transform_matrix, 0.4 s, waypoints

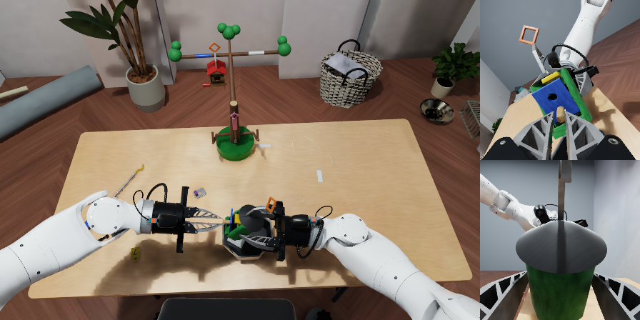R 362 -16 191, 2 98 20, 100 -2 0, 56. L 363 41 205, 4 -97 -23, -87 8 -49, 8. Camera 5 -15 974, 57 1 -82, 1 -100 -1
right matrix: -0.004 1.000 0.023 0.362 -0.196 -0.023 0.980 -0.016 0.981 -0.001 0.196 0.191; gripper: 0.056
left matrix: -0.490 -0.871 0.039 0.363 -0.220 0.080 -0.972 0.041 0.843 -0.485 -0.231 0.205; gripper: 0.008

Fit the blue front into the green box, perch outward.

right matrix: -0.003 1.000 0.021 0.362 -0.200 -0.021 0.980 -0.015 0.980 -0.001 0.200 0.191; gripper: 0.016
left matrix: -0.496 -0.866 0.062 0.367 -0.257 0.078 -0.963 0.039 0.830 -0.493 -0.261 0.203; gripper: 0.000
